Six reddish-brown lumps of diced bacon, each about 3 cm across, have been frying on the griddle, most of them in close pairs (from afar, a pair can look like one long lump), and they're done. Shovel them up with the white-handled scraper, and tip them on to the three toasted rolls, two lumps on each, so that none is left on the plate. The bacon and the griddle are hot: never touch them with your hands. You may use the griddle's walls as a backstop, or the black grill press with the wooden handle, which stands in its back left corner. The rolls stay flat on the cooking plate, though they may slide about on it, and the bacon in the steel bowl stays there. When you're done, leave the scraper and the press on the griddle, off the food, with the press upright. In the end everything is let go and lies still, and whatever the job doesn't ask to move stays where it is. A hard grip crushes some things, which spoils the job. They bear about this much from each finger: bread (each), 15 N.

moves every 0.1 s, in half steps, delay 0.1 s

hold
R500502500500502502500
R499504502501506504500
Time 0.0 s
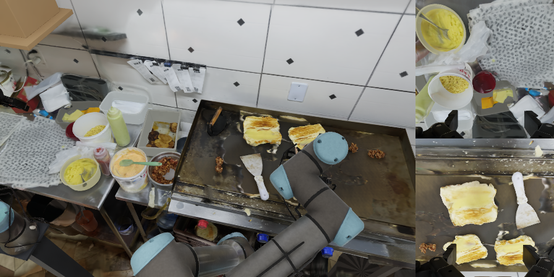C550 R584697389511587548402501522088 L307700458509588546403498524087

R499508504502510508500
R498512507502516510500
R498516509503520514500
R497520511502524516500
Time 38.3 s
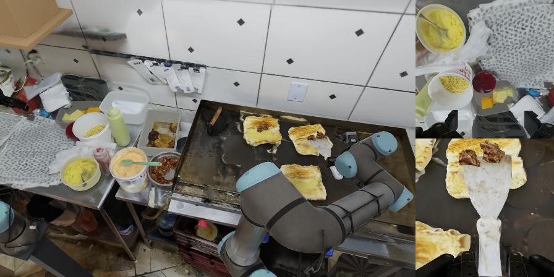C550 R634745419490593536599507511036 L307700458509588546403498524087

R501466506464500497490
R501460510457500494490
R500456515451500494490
R499450519447500493490
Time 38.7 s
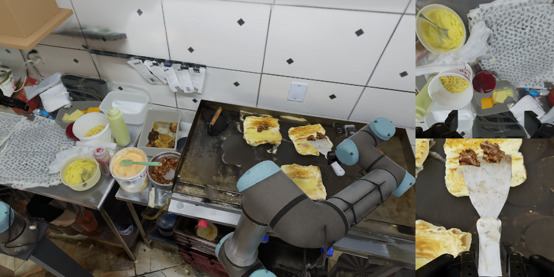C550 R634741420491597523599507510036 L307700458509588546403498524087

R497444521445500493490
R497440519447500493490
R497438519447500493490
R498438509457500492490
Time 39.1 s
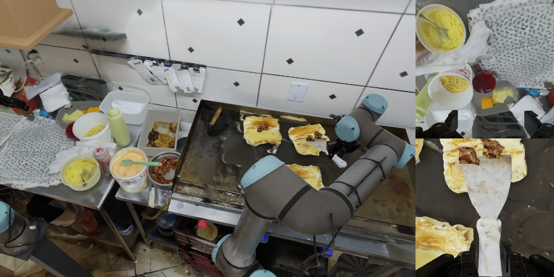C550 R634735422494600500599506509036 L307700458509588546403498524087

R500440500466500494490
R502434483479500497490
R505430470489500499490
R506438467498500500490
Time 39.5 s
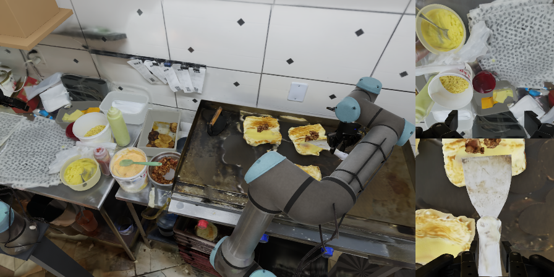C550 R634728422496599485600505508036 L307700458509588546403498524087

R506448467504500501490
R504462476
R502474485
R502486491
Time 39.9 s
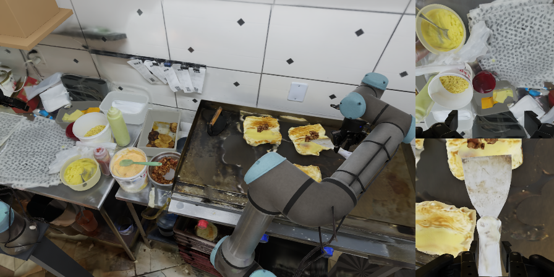C550 R634721419496599485600505508036 L307700458509588546403498524087

R500494494
R499496496
hold
hold
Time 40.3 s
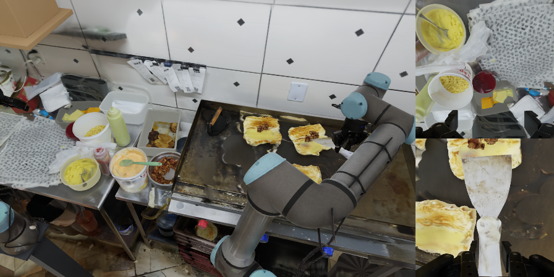C550 R634720418496599486600505508036 L307700458509588546403498524087

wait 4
R517512496502502500490
R560538483511510503490
R622574459522522505490
R683610425535532508490
R662598432531528507490
R693618399538534505490
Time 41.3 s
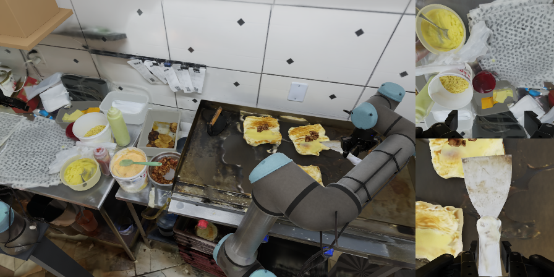C550 R646727414493600494600507501036 L307700458509588546403498524087

R709626371543538499490
R668602389537530499490
R671604368538532495490
R652592367535530493490
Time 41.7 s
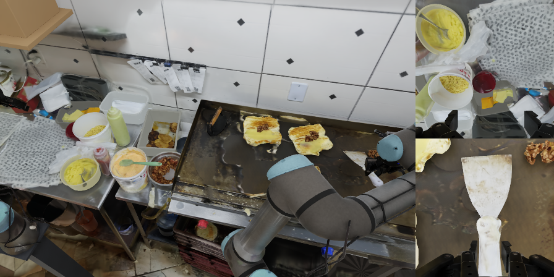C550 R669740401492599512599509488036 L307700458509588546403498524087

R627576381529526493490
R589556411521518495490
R554536445514512497490
R529520470508506498490
